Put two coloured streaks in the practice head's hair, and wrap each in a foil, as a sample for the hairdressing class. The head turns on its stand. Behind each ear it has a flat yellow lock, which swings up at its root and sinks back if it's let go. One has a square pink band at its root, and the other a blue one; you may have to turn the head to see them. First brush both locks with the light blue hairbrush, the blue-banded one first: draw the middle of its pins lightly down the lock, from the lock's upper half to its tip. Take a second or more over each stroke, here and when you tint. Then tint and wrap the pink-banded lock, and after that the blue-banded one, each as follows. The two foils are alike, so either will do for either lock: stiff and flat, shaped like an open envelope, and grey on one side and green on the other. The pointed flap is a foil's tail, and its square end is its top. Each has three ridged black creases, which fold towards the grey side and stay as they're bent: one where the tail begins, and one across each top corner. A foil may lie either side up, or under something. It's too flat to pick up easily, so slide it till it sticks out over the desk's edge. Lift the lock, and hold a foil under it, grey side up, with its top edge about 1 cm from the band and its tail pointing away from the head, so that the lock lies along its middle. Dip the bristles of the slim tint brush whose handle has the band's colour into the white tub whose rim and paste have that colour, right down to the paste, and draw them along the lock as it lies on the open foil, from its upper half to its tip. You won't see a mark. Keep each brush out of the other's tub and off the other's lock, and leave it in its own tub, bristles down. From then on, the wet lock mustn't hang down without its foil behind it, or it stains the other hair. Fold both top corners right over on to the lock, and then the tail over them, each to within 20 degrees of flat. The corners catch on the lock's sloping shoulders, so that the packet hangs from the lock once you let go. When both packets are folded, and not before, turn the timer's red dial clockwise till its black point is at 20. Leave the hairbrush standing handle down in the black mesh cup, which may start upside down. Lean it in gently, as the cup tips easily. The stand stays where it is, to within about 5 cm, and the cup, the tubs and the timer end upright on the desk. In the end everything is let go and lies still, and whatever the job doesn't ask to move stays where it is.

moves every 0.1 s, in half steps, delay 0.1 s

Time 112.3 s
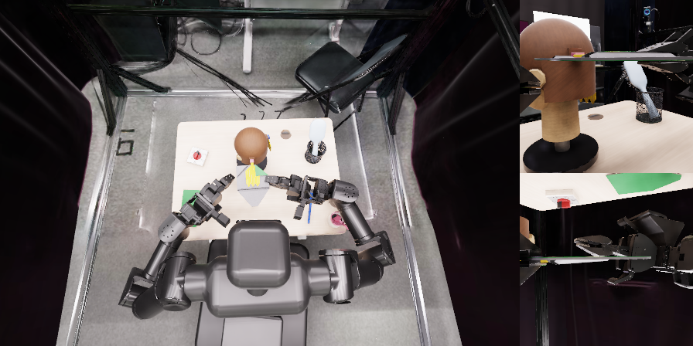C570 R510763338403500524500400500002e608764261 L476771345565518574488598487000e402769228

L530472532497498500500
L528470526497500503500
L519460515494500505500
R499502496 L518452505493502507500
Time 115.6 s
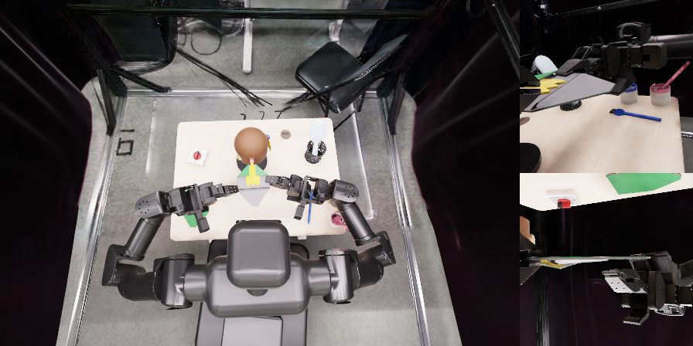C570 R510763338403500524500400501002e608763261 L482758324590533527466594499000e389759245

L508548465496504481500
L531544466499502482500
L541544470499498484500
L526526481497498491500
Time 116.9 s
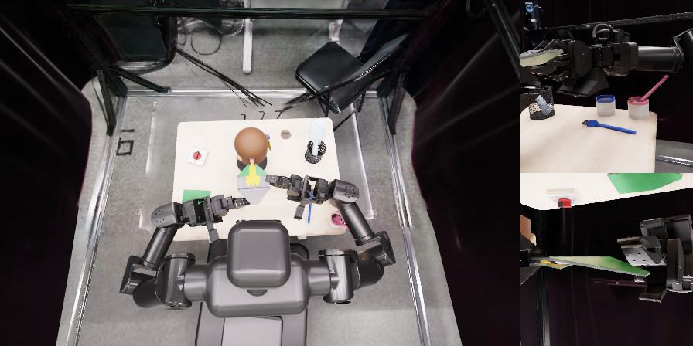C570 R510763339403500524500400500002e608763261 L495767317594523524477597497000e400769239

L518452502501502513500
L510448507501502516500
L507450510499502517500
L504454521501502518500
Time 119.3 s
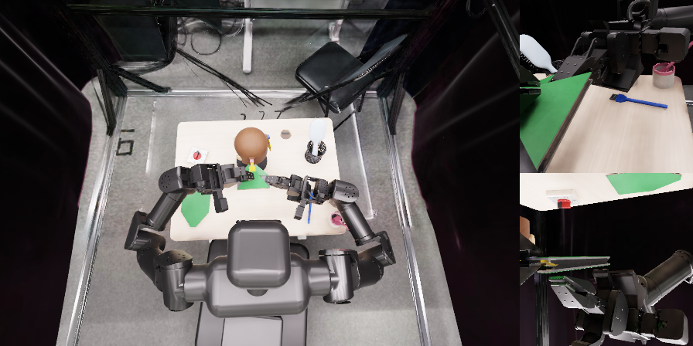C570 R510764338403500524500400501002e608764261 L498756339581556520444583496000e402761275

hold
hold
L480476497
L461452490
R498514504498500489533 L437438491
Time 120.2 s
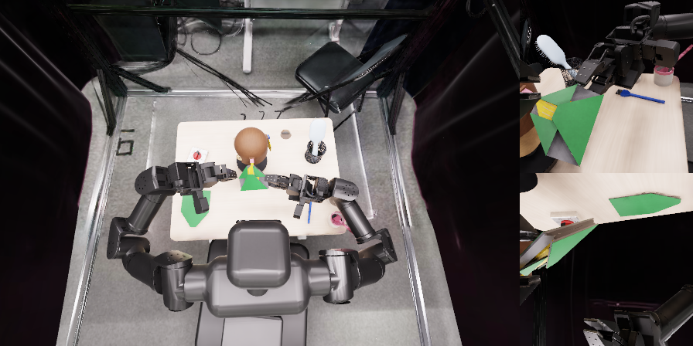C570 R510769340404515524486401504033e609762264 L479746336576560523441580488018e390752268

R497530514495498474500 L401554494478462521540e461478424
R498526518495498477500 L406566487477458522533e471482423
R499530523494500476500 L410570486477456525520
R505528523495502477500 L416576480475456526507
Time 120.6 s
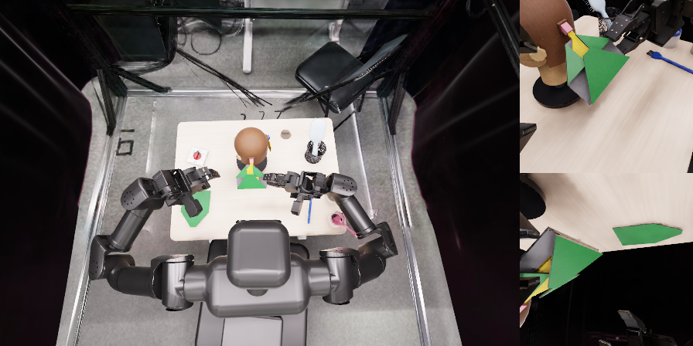C570 R510776343409535522466406509035e609759269 L456760334554578532438563453071e381746251

R508522520495500480500 L420580476475456523500
R525512515496500487500 L427582472474456522500
R539504513500502494500 L431584474474454525500
R544486508 L433584475474456525500
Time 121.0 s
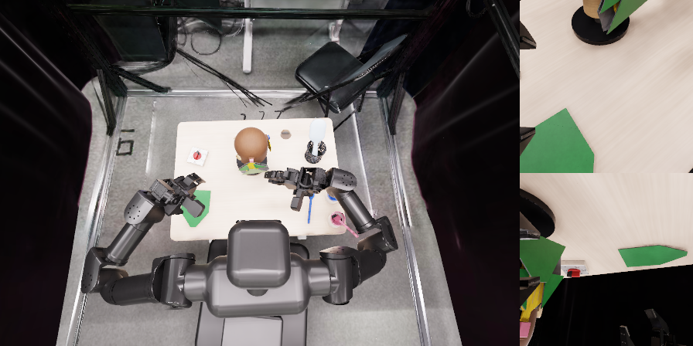C570 R513779346412543521458410511035e610757272 L441775331531590532448544427072e379745243

R541470505 L436586473472458523500
R532452505 L431586480472456523500
R527440505 L428584485472456523500e498494530
R514462503 L421580492472456523500e500498538
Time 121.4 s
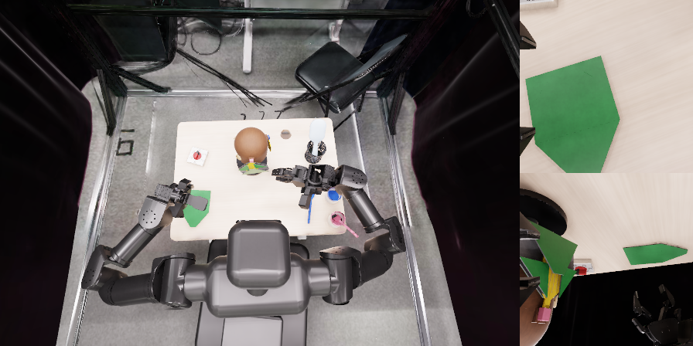C570 R520771346413544521458410512035e614753272 L425792327505598520470520407072e379745243

R506488503 L412576497474456525500
L431566502481466518500
L450558503486478511500
L474546502491488505500e501498518
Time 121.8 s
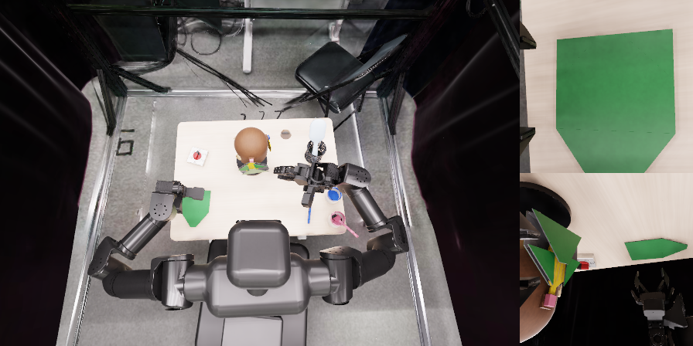C570 R521768347413543522458410511035e616751272 L410806327487599503495502400072e381747250

L492538500e495490513
L497520497
L499508499
hold
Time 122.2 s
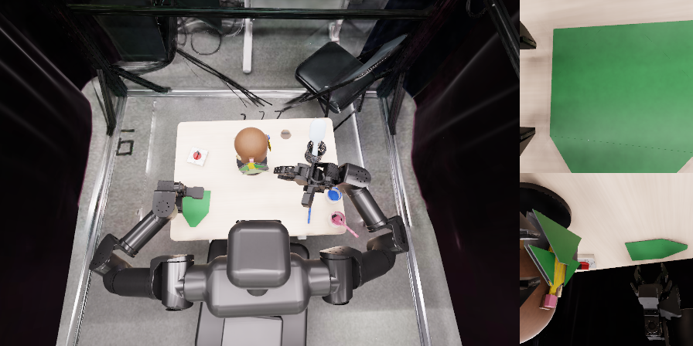C570 R521768347413544522458410511035e616751272 L408812327486599500498500400072e381747252

hold
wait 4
L499502499
L499504499
L500506497500502500500
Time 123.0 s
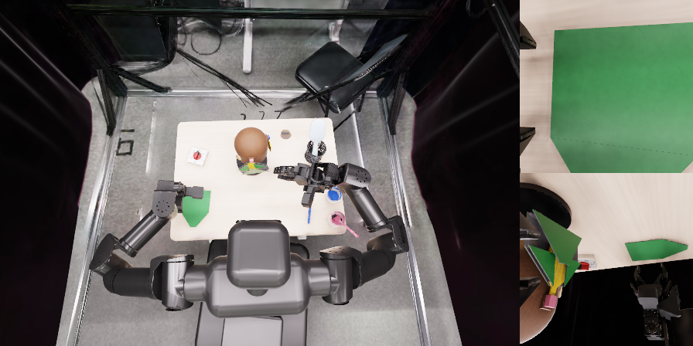C570 R521768347413544522458410511035e616751272 L408812327486599500499500400072e381747252

L500506497e493484504
L500506497e491482505
L500504500
L501504499
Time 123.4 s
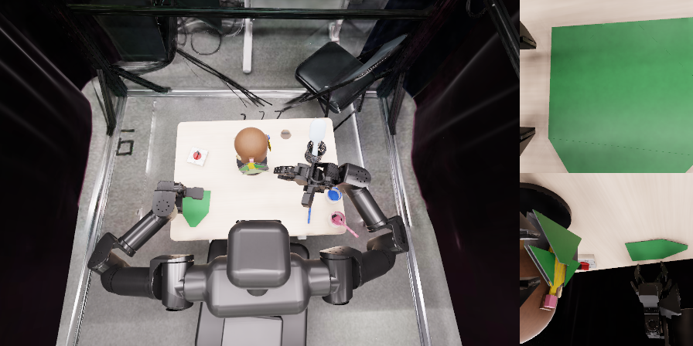C570 R521768347413544522458410511035e616751272 L408814327486599500498500400072e380745253

L499504499
L499506499500502500500
L500506497e494488503
L499506496e493486504
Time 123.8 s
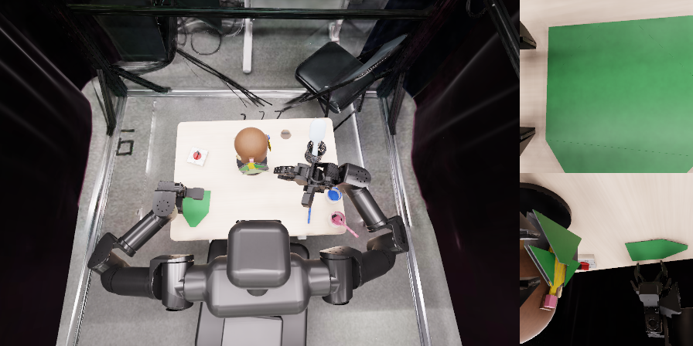C570 R521768347413544522458410511035e616751272 L408815327486599501497500400072e380745253

hold
L501504499
L500504500
L500504500
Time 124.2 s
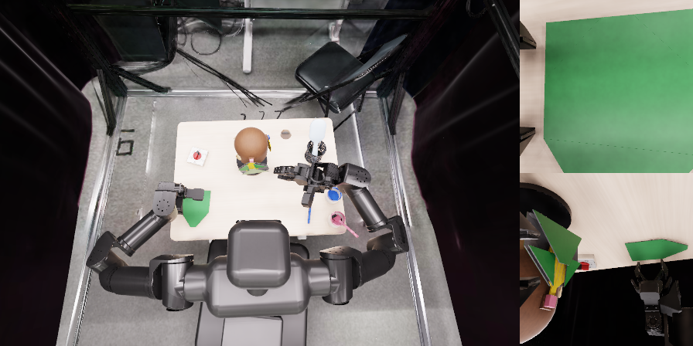C570 R521768347413544522458410511035e616751272 L408816326486599500497500400072e380744253

L500506500
L500506500
L499506499e496490504
L500508497e496490504
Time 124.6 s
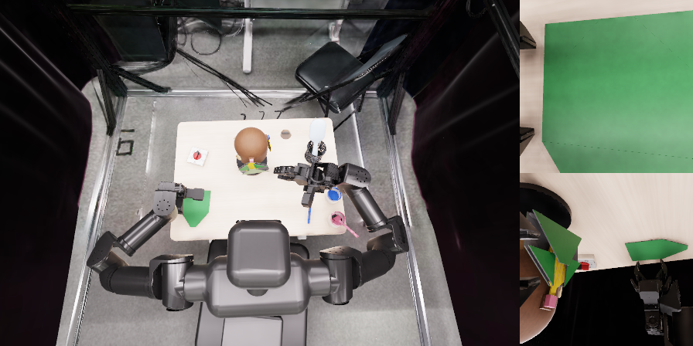C570 R521768347413544522458410511035e616751272 L408816327486599501497501400073e380744253

L500500500500500500500
hold
hold
hold
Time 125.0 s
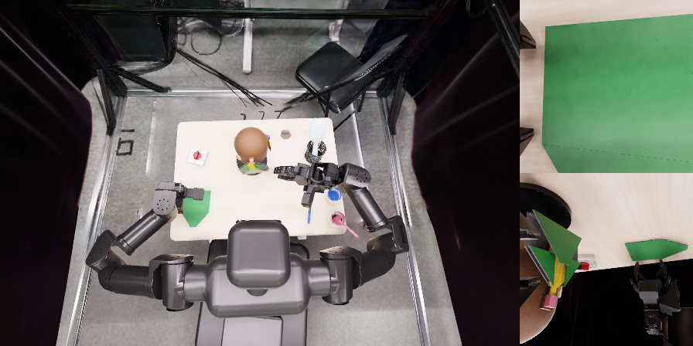C570 R521768347413544522458410511035e616751272 L408816327486599502497501400073e379743254

L500500494
L500500492497500500500
L513500496
L526502498497504500500
L532502502500512500500
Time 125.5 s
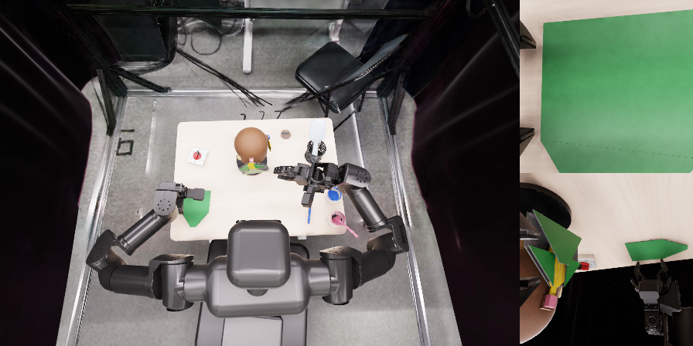C570 R521768347413544522458410511035e616751272 L409816327486599500497500400073e380743255

L534502504500520500500
L544502503499530499500
L555502503499538499500
L561502500499542499500
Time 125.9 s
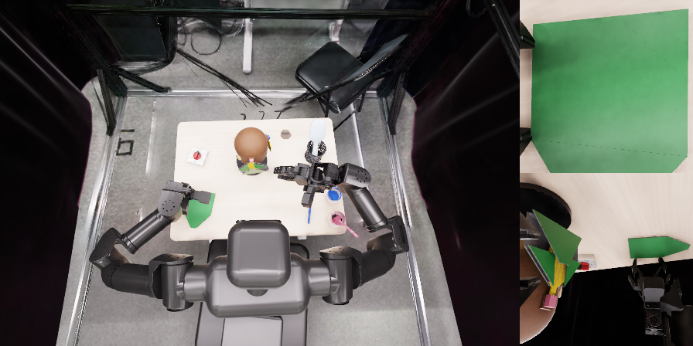C570 R521768347413544522458410511035e616751272 L417816328486599503480500402073e381745256

L562502496499544499500e504498519
L563502491500544500500e502498517
L560502485499544501500
L561502481499544499500
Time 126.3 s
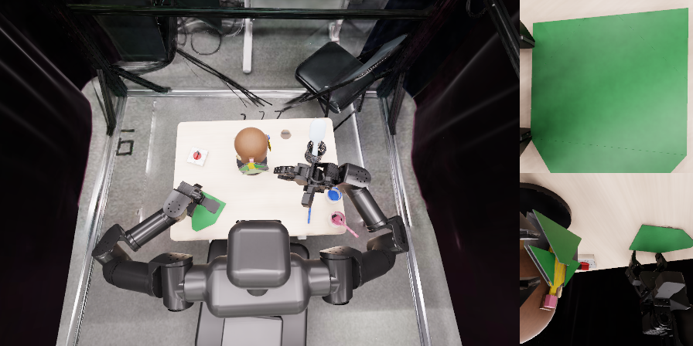C570 R521768347413544522458410511035e616751272 L429816327488599507450500413074e382745259

L560502476499544499500
L557502471500544500500
L555502468500544500500
L552502462497544500500
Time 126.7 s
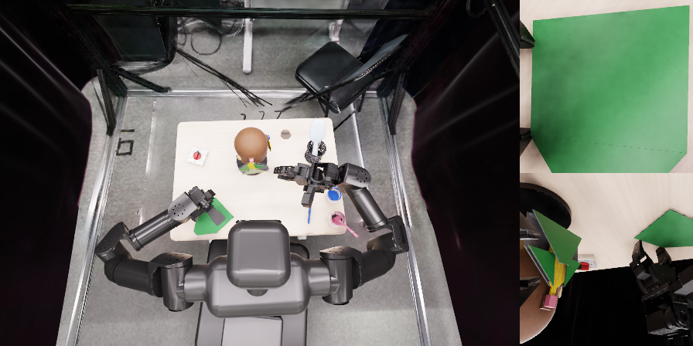C570 R521768347413544522458410511035e616751272 L441816323490599511425500433074e383746261

L551502461497544500500
L542504460500538500500
L534504463500534500500
L525504468497526500500
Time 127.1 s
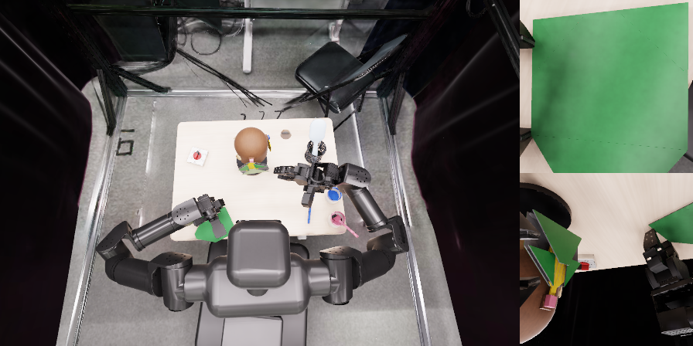C570 R521768347413544522458410511035e616751272 L450816316494599513409500458074e383746262

L519504474497520500500
L510504482497512500500
L505504490
L500504494
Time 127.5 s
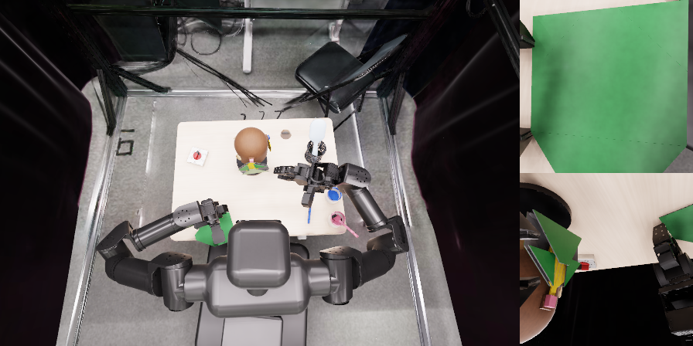C570 R521768347413544522458410511035e616751272 L453816313496599513405500469074e383746262

L500504494
L500504494
L500504494
L500504494
L500504494
R489458521487494507540 L502504490
R479416542475488515540 L503504483
R466402563469492508540 L500492494
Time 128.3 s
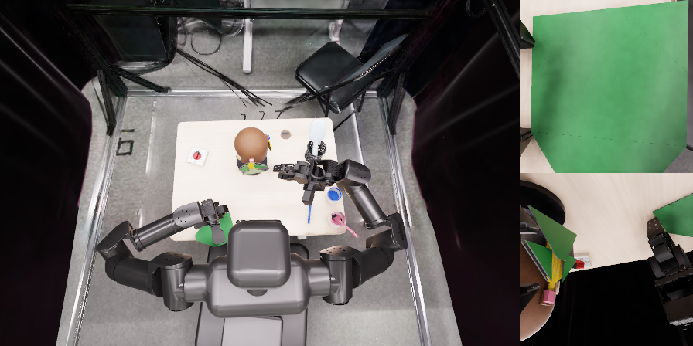C570 R520763348411543516460410517055e613750277 L453816312496599513405500469074e383746262

R456412564461494496536 L495480510
R444430558457498486525 L494454517
R443446556455502476513 L493434513501498499500
R443462545454504472500 L500436486488494487460
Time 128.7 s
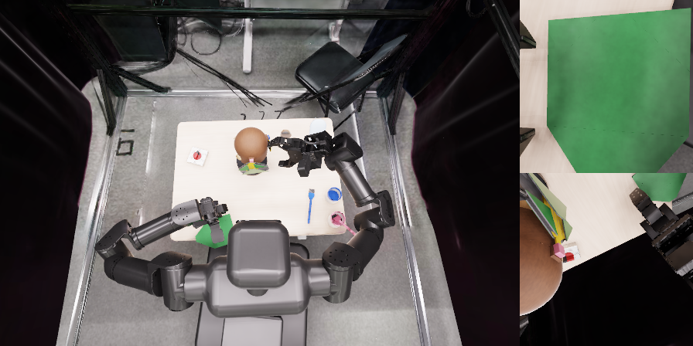C570 R512749360414550499454422544099e603744296 L453810312496599511405499469073e382744262

R445470541456506470500 L505448465477492478460
R447484537459510468500 L503462451468488469462
R447488534459512468500 L505468441463488466481
R448494530459512468500 L499474441460484469492
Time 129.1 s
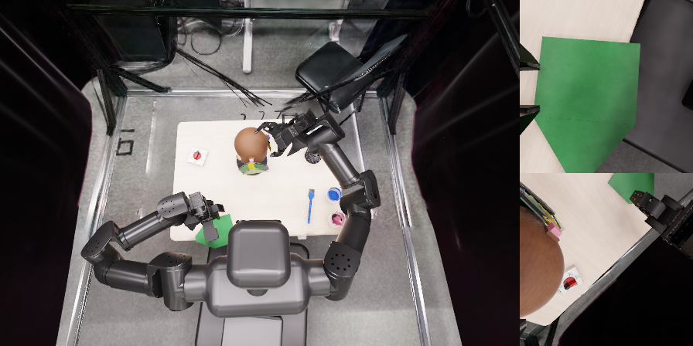C570 R500746368429568482443459571101e586734311 L455799300518597487409511460027e377734258

R451498530460514466500 L499478443458482470500
R452502528461516465500 L499482446456480473500
R452502528461516465500 L500484448454478475500
R470500517478510480500e433436519 L502486449455476476500
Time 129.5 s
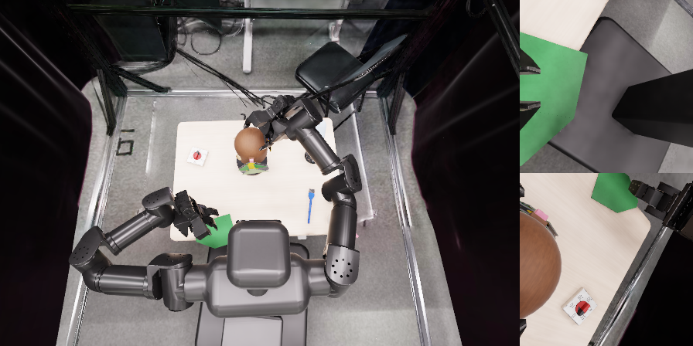C570 R493747373443576468444492583101e571724319 L456795289539585464417515446025e374728254

R487496510496504496500e486458508 L500488448454474477500
R508500509 L502490449454472480500
R506500503 L500494453454472483500
L503496456452470484500
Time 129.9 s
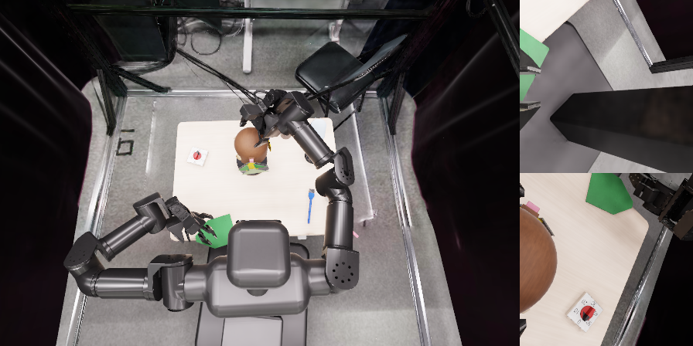C570 R490747374446577466446500584101e564717321 L457791279561561449432506427025e372724250

L503498459454468486500
Re504478502 L503498459457466486500
Re504474502 L503500462455466487500
R507502504 L502504465455464487500
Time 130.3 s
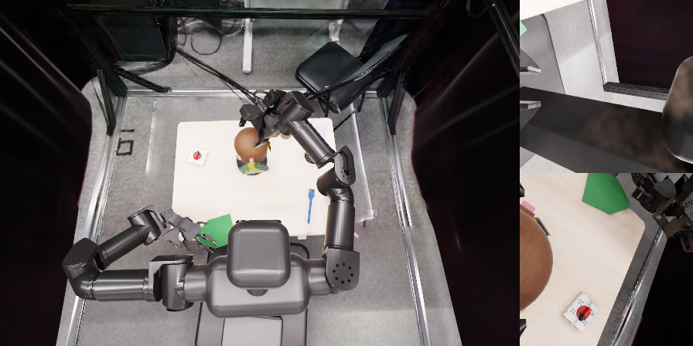C570 R489747374445576465446500584101e565716321 L458790271579535450451486414025e371721246

R504500504 L504504469456462489500
L502506470458462490500
L502508473459462489500
Re500482500 L502510476459460489500
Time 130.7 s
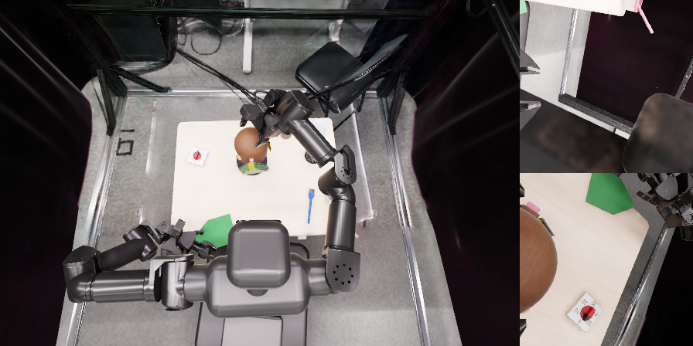C570 R490747374446577466446500584101e565714321 L459790266593514467474463411025e371720243

Re501480501 L504512477461458490500
R507502504 L503514480462458489500
R503502503 L503514483464456488500
L505516487465456489500
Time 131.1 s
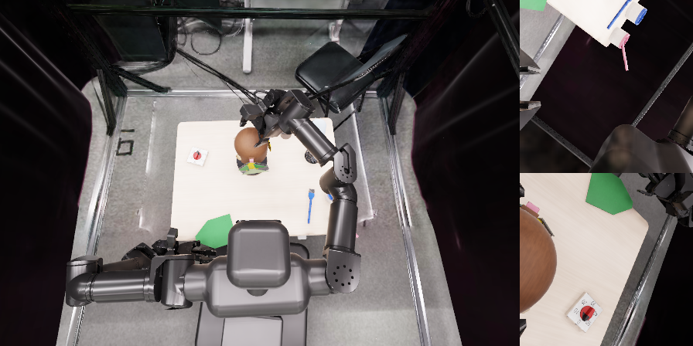C570 R490747374446577466446500584101e566712321 L460792264600500497497440420025e371721240

L505518487466456488500
L506520492468454486500
Re499484501 L506520492468454486500
Re499482501 L504520496469452485500
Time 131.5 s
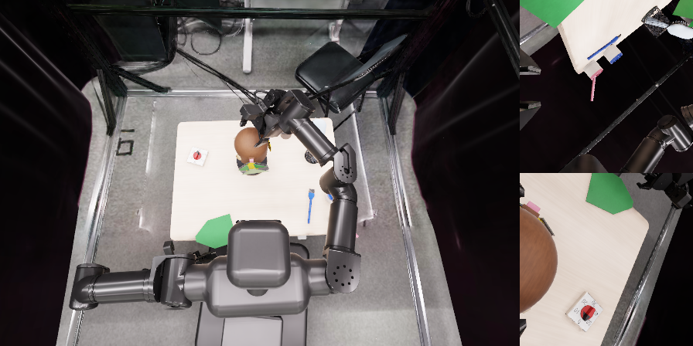C570 R489747374445576465446500584101e566711321 L461795263595494532515422439025e373728235

R506500503 L506522497474452484500
R503500503 L504524499475452482500e529550443
L504524502475452482500e533548436
L501522510478450482500
